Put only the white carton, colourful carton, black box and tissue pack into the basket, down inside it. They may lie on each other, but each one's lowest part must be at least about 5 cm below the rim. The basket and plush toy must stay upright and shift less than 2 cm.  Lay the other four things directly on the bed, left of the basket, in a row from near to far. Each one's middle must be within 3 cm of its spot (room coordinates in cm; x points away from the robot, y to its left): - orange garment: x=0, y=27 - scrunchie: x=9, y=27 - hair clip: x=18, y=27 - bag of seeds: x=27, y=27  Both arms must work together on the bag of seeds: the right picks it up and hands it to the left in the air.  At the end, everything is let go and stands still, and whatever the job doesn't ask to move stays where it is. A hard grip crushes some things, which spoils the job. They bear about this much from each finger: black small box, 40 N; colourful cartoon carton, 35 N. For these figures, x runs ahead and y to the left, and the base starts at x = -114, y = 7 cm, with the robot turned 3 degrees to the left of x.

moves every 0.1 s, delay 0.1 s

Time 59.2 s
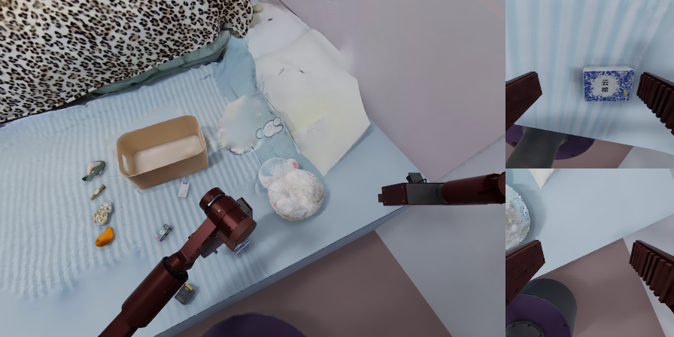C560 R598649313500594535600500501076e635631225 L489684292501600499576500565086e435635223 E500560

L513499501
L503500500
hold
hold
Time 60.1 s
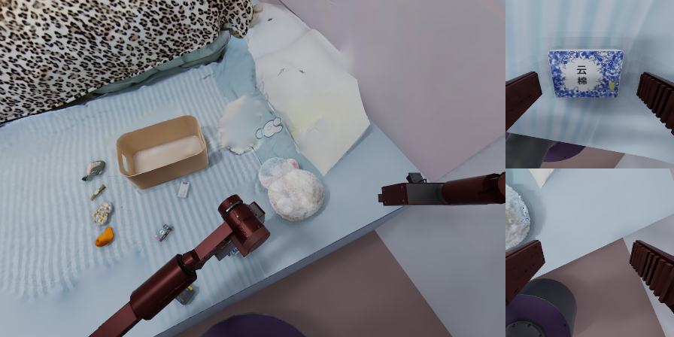C560 R598649313500594535600500502076e635631225 L492693293500600499575500567086e432634227 E500560

L499510500500499500494
L500505500500499500488
L500502500500500500488e492500506
L500500500500500500488e492500506
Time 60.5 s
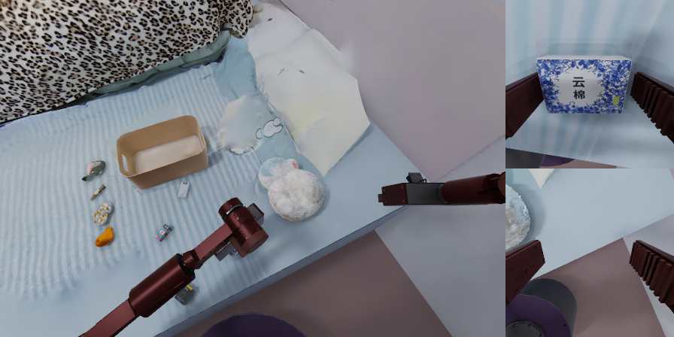C560 R598649313500594535600500502076e635631225 L492696292500600499574501567071e430634228 E500560

L499500501500500500488
L500500500500500500488
L500500500500500500488
L500500500500500500488
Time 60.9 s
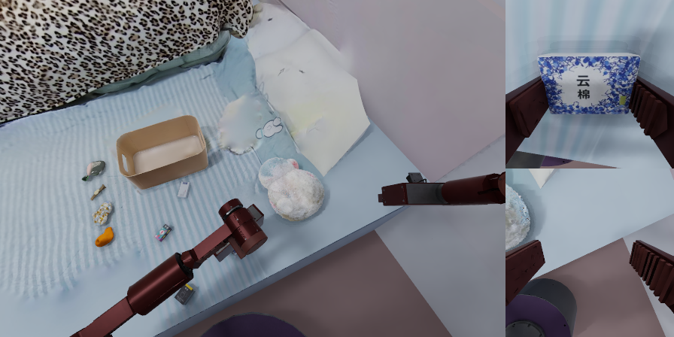C560 R598649313500594535600500502076e635631225 L491696292500600499574501567054e429634229 E500560

L500500500500500500488
L500500500500500500494
L499488501500500500494
L499475502500500500494
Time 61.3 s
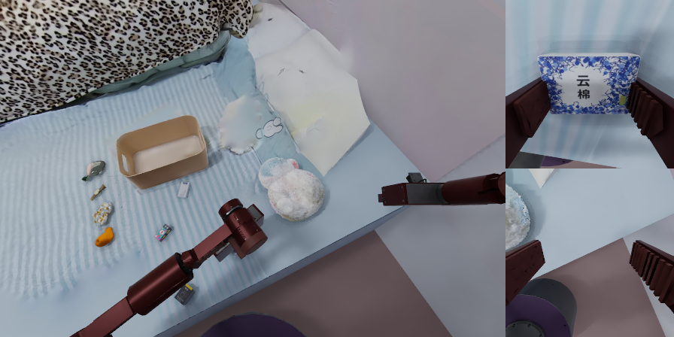C560 R598649313500594535600500502076e635631225 L491694292500600499574501567054e428634231 E500560

L488468514500501500504
L477465526500502500500e480492532
L470468537501503500500e473489539
L462472544501504500500
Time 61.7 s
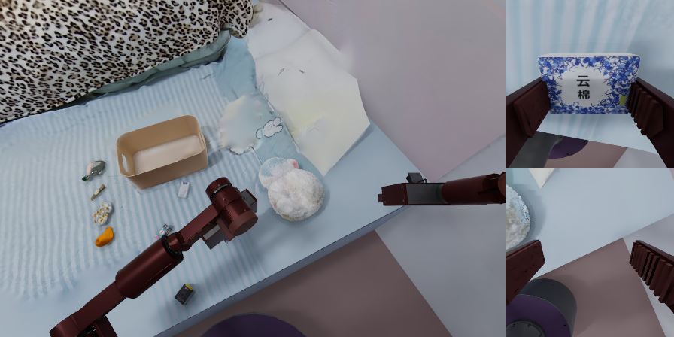C560 R598649313500594535600500502076e635631225 L483680302500600499576500565054e423631240 E500560

L461473545500504500500
L461475545500504500500
L462475546501505500500
L461475545501505500500
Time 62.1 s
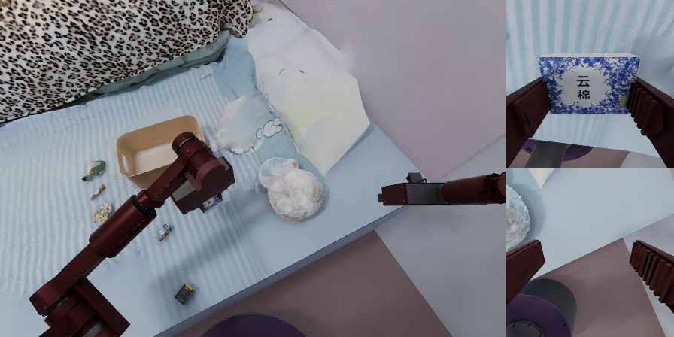C560 R598649313500594535600500502076e635631225 L467670321500600500581500558054e414624254 E500560

L460475546500504500500
L461474546500504500500
L461474546501505500500
L461475545501505500500
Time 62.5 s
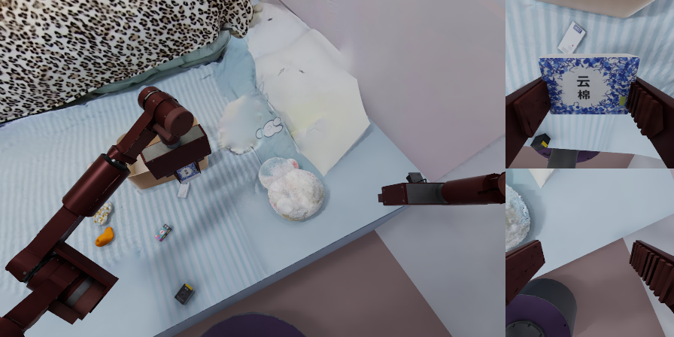C560 R598649313500594535600500502076e635631225 L449660340500600499586500552054e407614267 E500560

L460482545500504500500
L460488547500504500500
L467514538500504500500
L474540529500504500500
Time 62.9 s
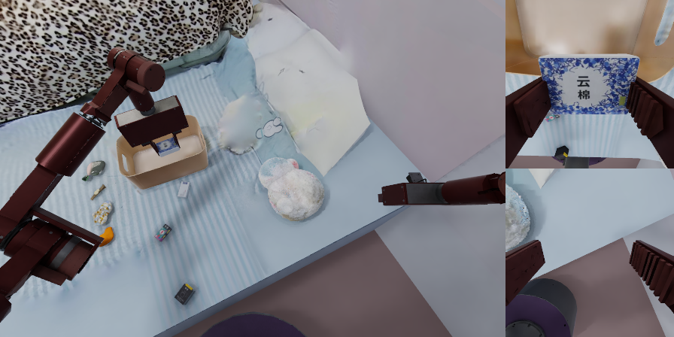C560 R598649313500594535600500501076e635631225 L433657360500600500589499545054e402605276 E500560

L486556514500504500500
L496561504500503500500
L500555500500502500500
L501548499500502500500
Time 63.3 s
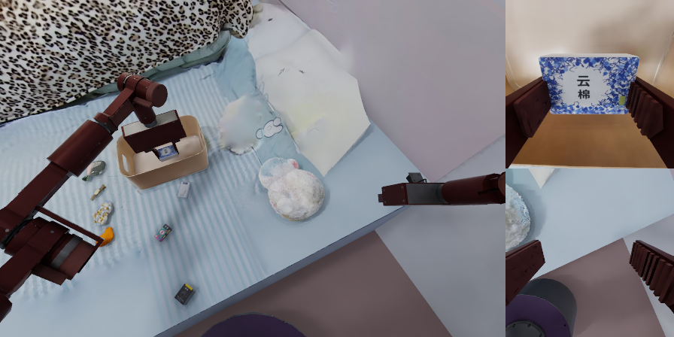C560 R598649313500594535600500501076e635631225 L429682363500600500591500542054e404605276 E500560

L500535498
L500525499
L500516499
L501511500
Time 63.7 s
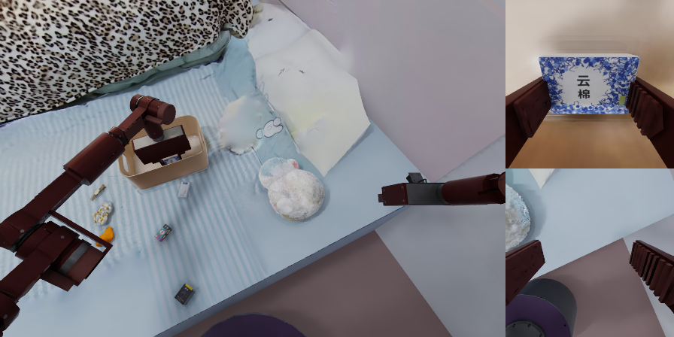C560 R598649313500594535600500501076e635631225 L429694362500600499591500540054e407606276 E500560

L500506500500500500521
L500501500500500500521
L500500500500500500506
hold
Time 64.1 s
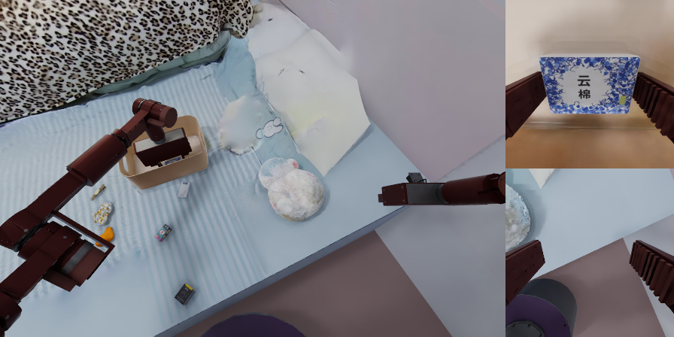C560 R598649313500594535600500501076e635631225 L429695362500600499592500540074e408606276 E500560

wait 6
L500488500
L500475500
L500460500501498501495
L499449500502496502500
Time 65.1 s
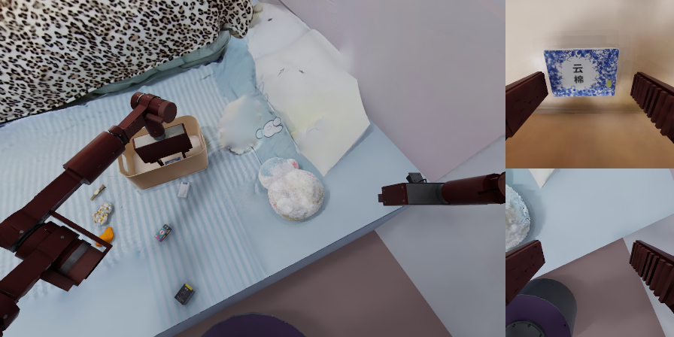C560 R598649313500594535600500501076e635631225 L431685362500600500591500541072e405606275 E500560

L501444494503495502500
L503441487503494503500
L508458468504494503500
L512477449503493503500
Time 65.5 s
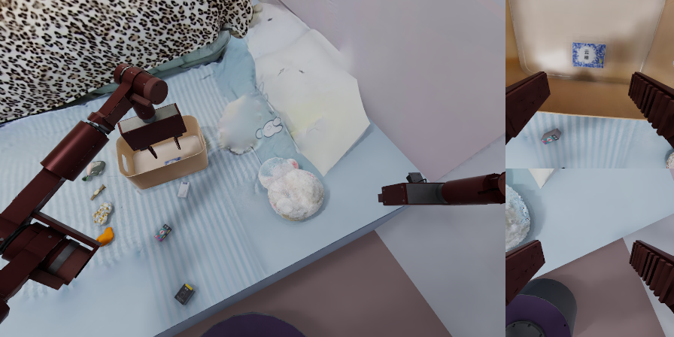C560 R598649313500594535600500501076e635631225 L433661356496600506587501549070e400610271 E500560

L515497442503493503500
L514513440503493503500e505539454
L514518438504493503500e508539450
L516518438504492503500
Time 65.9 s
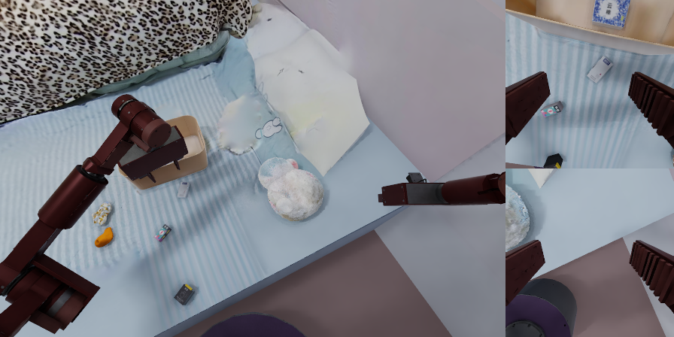C560 R598649313500594535600500502076e635631225 L438663331490599510580502560070e399623254 E500560

L516518438503492504500
L516518438503492503500
L515517439504492503500
L515518439503493504500
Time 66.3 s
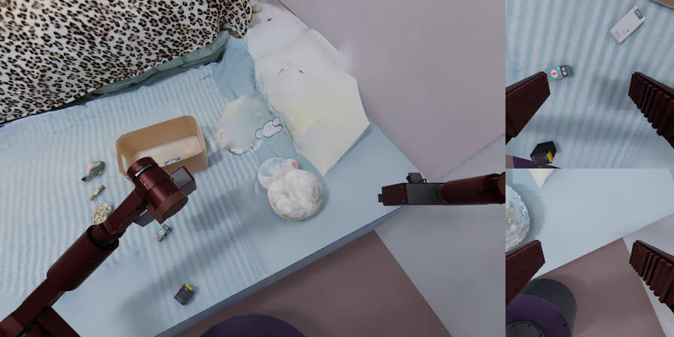C560 R598649313500594535600500501076e635631225 L444670305483597515571502570070e402634234 E500560

L516518438503493503500
L515517438503493503500e512512443
L515517438503493503500e513509442
L516517438503493503500
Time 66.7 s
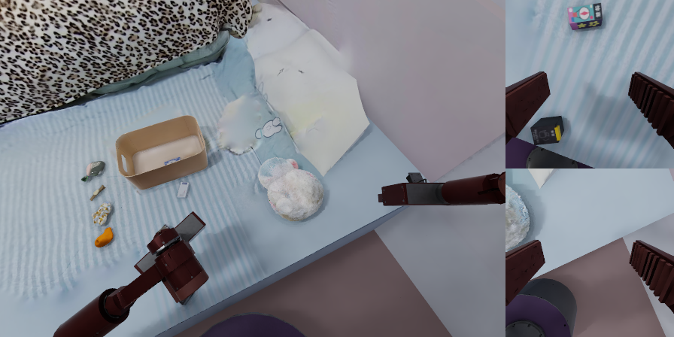C560 R598649313500594535600500501076e635631225 L451677279476596518563501578070e405639212 E500560

L514516443502495503500
L512513449502495502500
L509511460501497501500e507498461
L506508472500498501500e508497469
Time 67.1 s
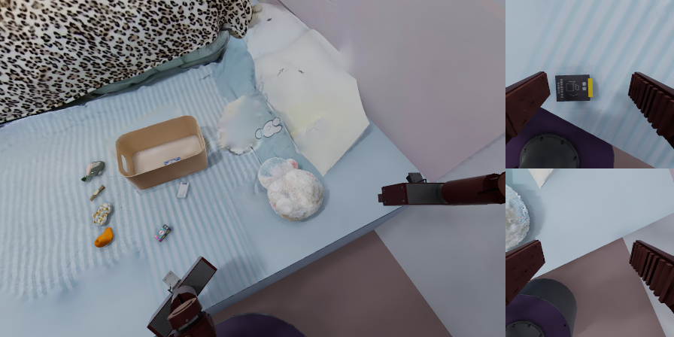C560 R598649313500594535600500502076e635631225 L457682258472594519557500582070e408640196 E500560

L504504485
L501501496
hold
hold
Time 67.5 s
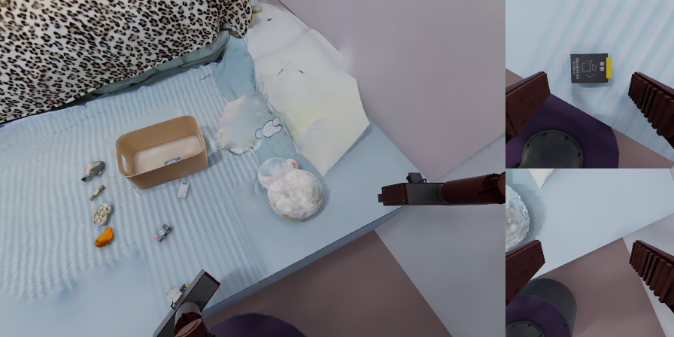C560 R598649313500594535600500502076e635631225 L458683254472594518556501583070e409639190 E500560

L496510504
L492521508
L492522507
L493520505
L495515503501500500495
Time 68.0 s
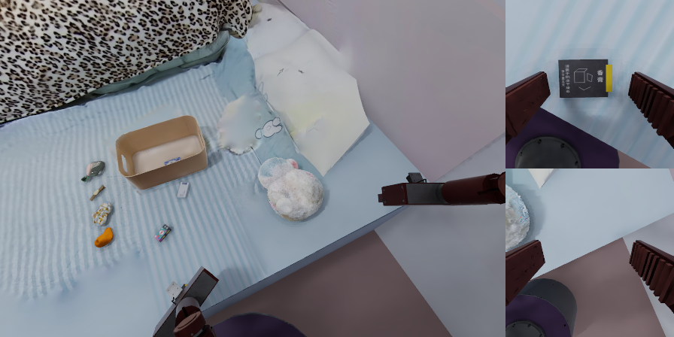C560 R598649313500594535600500502076e635631225 L456692257472594519556500583070e406639190 E500560

L496511502501500500495
L498505500500500500491
L500501500500500500491
L500500500500500500491
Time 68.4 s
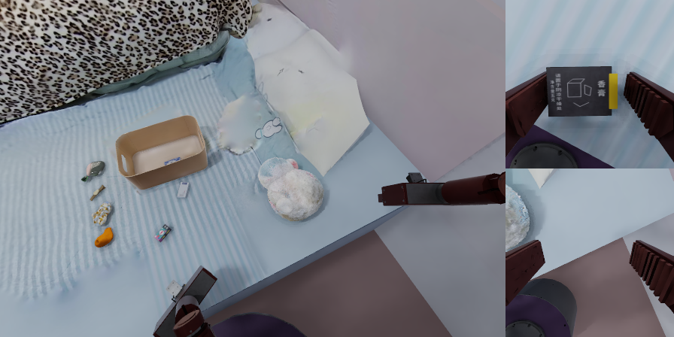C560 R598649313500594535600500502076e635631225 L455694258472594520556499583059e404639190 E500560

L500500500500500500491
L500500500500500500491
L500500500500500500491
L500500500500500500491
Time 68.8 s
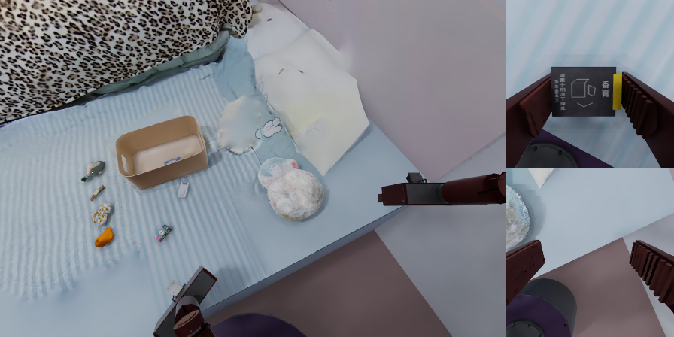C560 R598649313500594535600500502076e635631225 L455694258472594520556499583046e404639190 E500560

L499500500500500500491
L500500500500500500491
L500500500500500500491
L500500499500500500491
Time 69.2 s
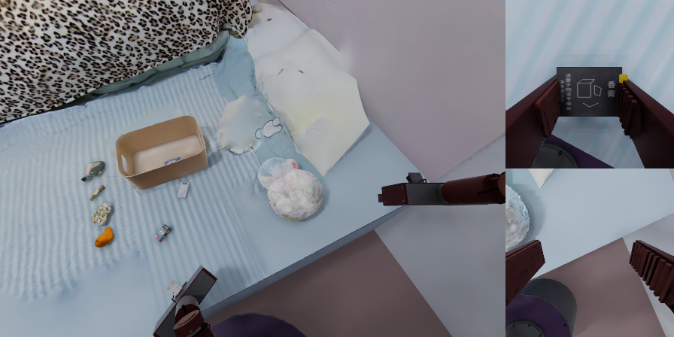C560 R598649313500594535600500502076e635631225 L455694258472594520556499583035e404639190 E500560

L500500499500500500491
L500500500500500500495
L500488501500500500495
L499475502500500500495
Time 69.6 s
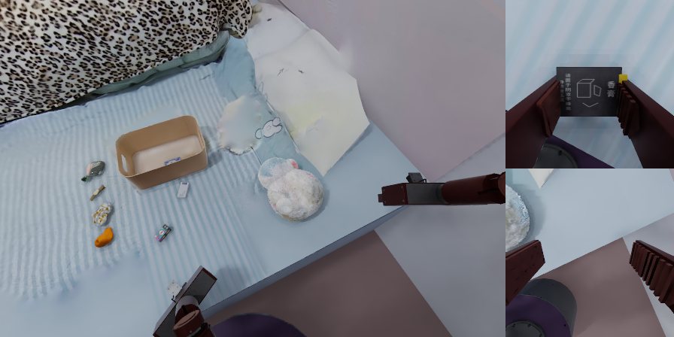C560 R598649313500594535600500502076e635631225 L454693258472594519556500583035e405639191 E500560

L494469520500500500506
L489467538
L486471551
L484475558e513501538
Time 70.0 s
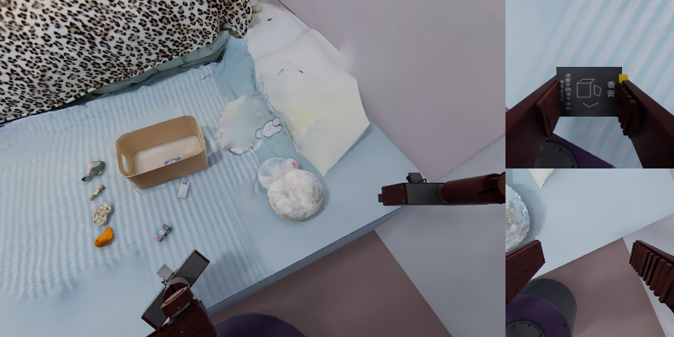C560 R598649313500594535600500502076e635631225 L449680272472594519556500583035e407640201 E500560

L482478560e513499539
L482480560
L482480560500501500500
L483478561
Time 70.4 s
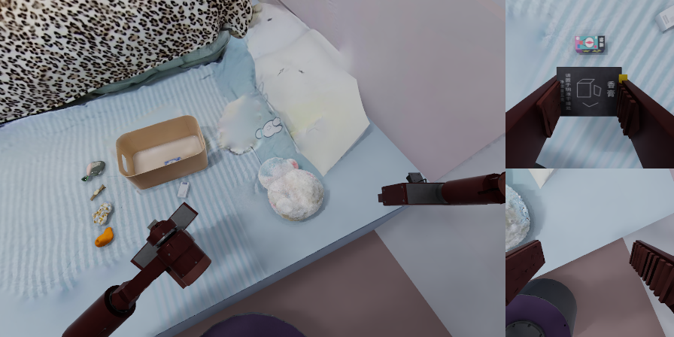C560 R598649313500594535600500502076e635631225 L442671297472594519557500582035e410638220 E500560

L482478562
L482479561
L482479561
L482479560
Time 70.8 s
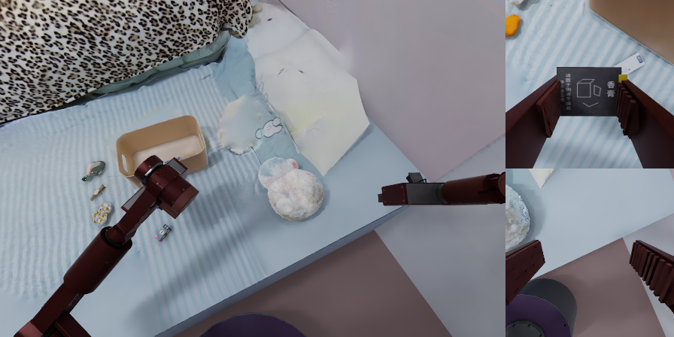C560 R598649313500594535600500502076e635631225 L433663323472594519557501582035e410632241 E500560

L482478560
L482479560500501500500
L480485562
L478493562
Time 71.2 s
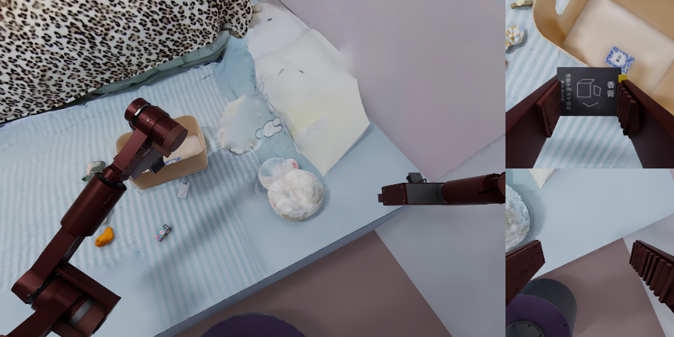C560 R598649313500594535600500502076e635631225 L426656349472594519559501581035e409621259 E500560

L476514553
L475532546
L477549530500501500500
L480557519
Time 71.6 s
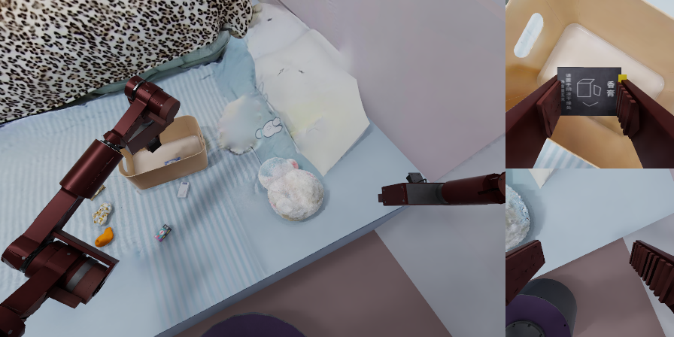C560 R598649313500594535600500501076e635631225 L417667369473594521559499581035e408614269 E500560

L484554513
L485549509
L490535507
L492524505
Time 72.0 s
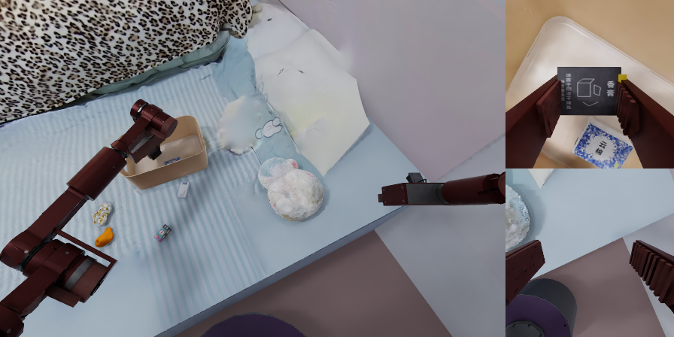C560 R598649313500594535600500502076e635631225 L408689372472594519559501581035e408613269 E500560

L496516504
L497511503
L498505501500500500523
L500500500500500500523
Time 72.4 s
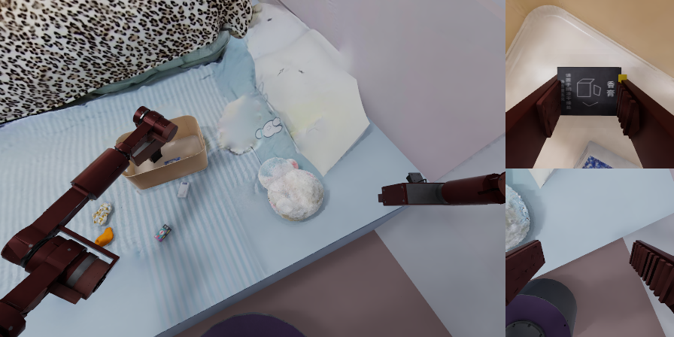C560 R598649313500594535600500502076e635631225 L407693374472594520559500581051e409612270 E500560

L500500500500500500506
hold
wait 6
L503489497
L506478495
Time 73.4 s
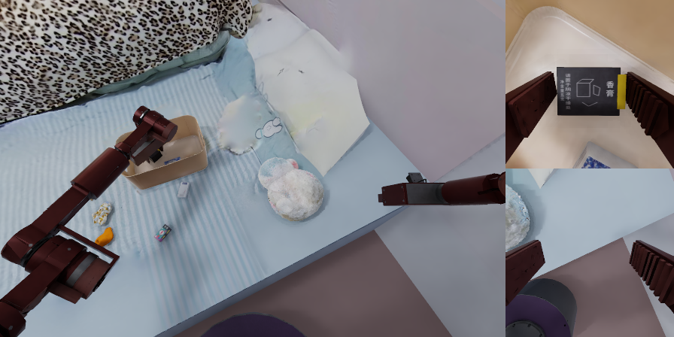C560 R598649313500594535600500502076e635631225 L409692374473594520559500581058e408612270 E500560

L510465492499500499516
L514454490498500498516
L515448487498499497500
L516444486498499496500
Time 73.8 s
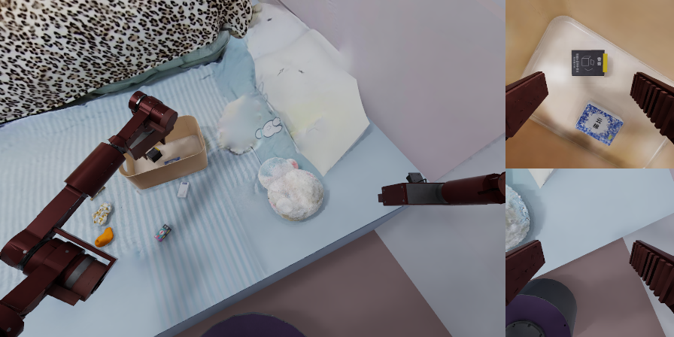C560 R598649313500594535600500502076e635631225 L415673369475595518559500581074e407613269 E500560

L518450475497499495500
L519456464497499495500
L517479452496499495500
L514500443496499494500
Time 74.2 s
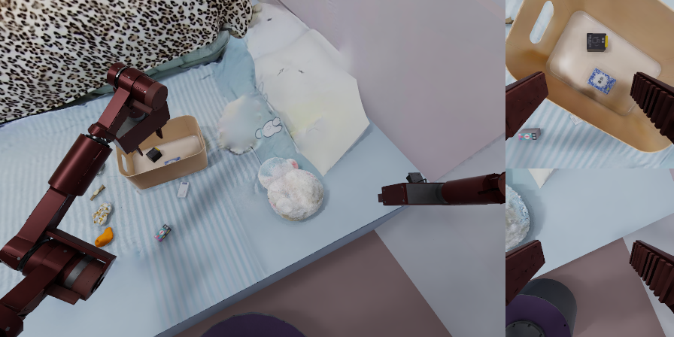C560 R598649313500594535600500501076e635631225 L423655355482597513558499582074e406616265 E500560

L511514440496499494500
L508522441496499495500
L508524441496499495500
L508525441496498495500e504527452
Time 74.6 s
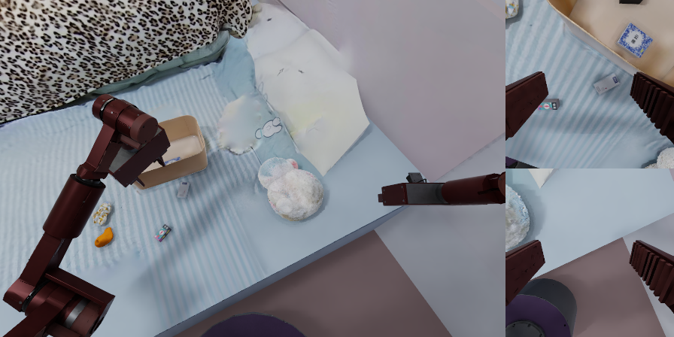C560 R598649313500594535600500502076e635631225 L428662329491599507556499583074e406628248 E500560

L507527442496498495500e504524449
L508528442496499495500
L507531451496500496500
L505535459496499497500
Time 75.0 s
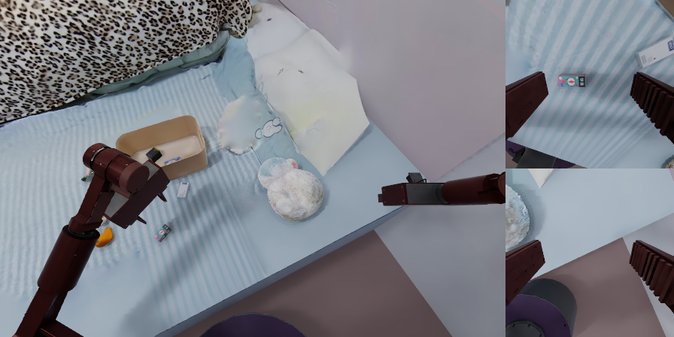C560 R598649313500594535600500502076e635631225 L430674306498600501555500584074e406637229 E500560

L502530478498499498500
L501525493499500498500
L500513498
L500503499
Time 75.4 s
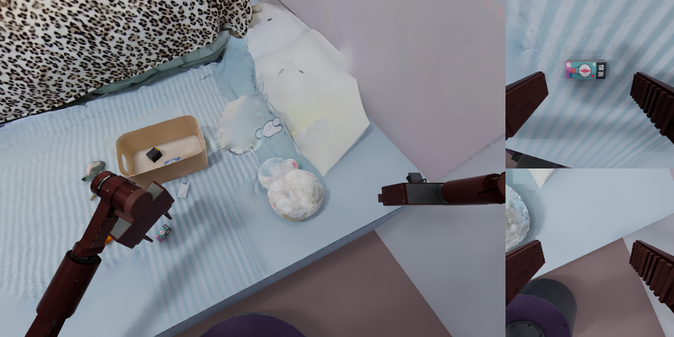C560 R598649313500594535600500502076e635631225 L431684300500600499554500584074e406639220 E500560

hold
hold
L498512500500501500500
L497524500500502501500
L498525499
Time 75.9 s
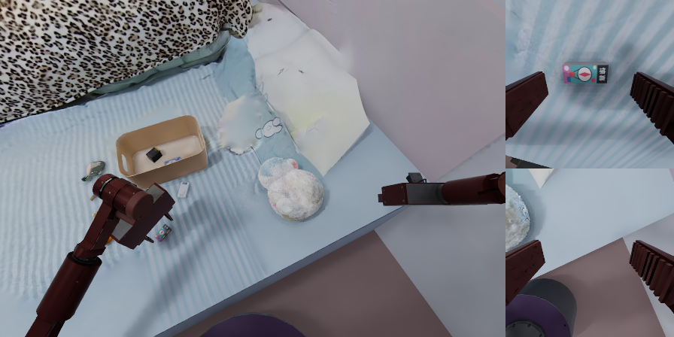C560 R598649313500594535600500502076e635631225 L431689300500600500555500583074e405639218 E500560

L499522500
L499516500500500500495
L500511499500500500495
L500506500500500500491
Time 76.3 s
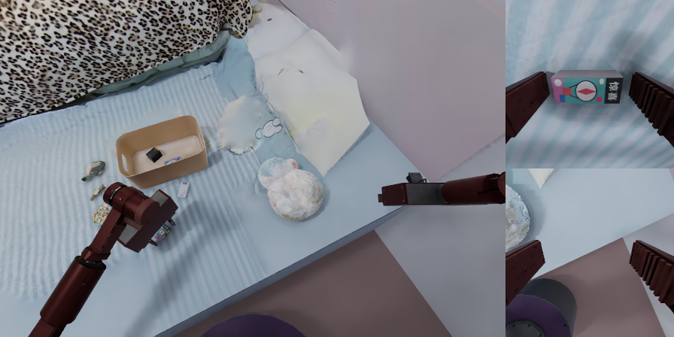C560 R598649313500594535600500502076e635631225 L431696300500600500555500583070e404640216 E500560

L500501500500500500491
L500500500500500500491
L500500500500500500491
L500500500500500500491
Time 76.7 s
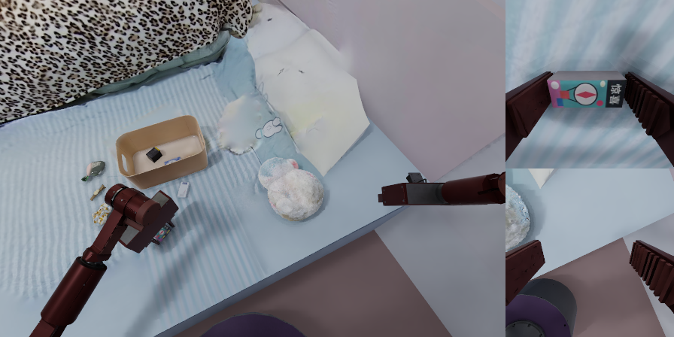C560 R598649313500594535600500502076e635631225 L431696300500600500555500583056e404640216 E500560

L500500500500500500491
L500500500500500500491
L500500500500500500491
L500500500500500500495
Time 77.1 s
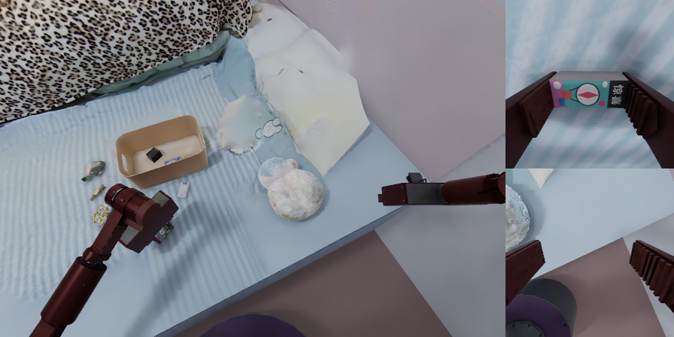C560 R598649313500594535600500502076e635631225 L431696300500600500555500583049e404640216 E500560

L499488500500500500495
L500477500500500500495
L499465509500500500506
L497457516
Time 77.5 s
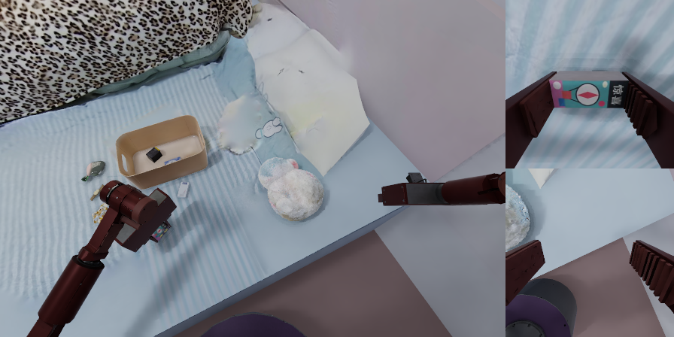C560 R598649313500594535600500502076e635631225 L429688301499600499556501583049e404638221 E500560

L493457532
L490461544500501500500
L489466551
L489470554
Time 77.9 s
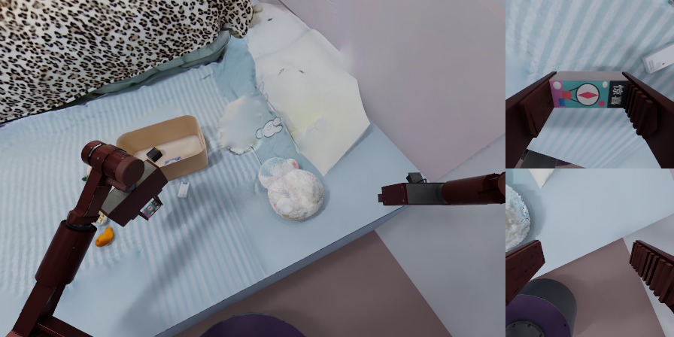C560 R598649313500594535600500502076e635631225 L425671318499600499556501583049e404633239 E500560

L488471555501501499500
L488472556
L488472556
L487472556
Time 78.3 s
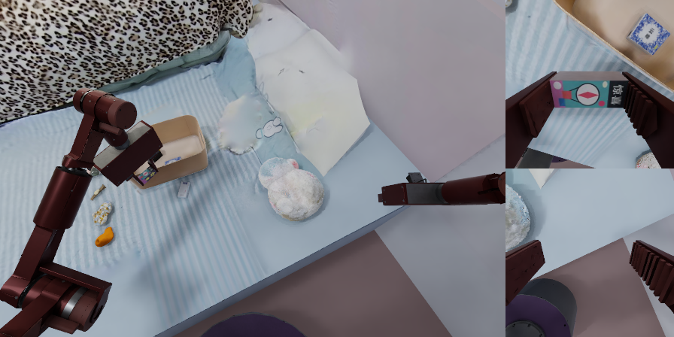C560 R598649313500594535600500502076e635631225 L421660340500600499558501582049e404620260 E500560

L487482558500501500500
L488493558
L491520542
L494543527
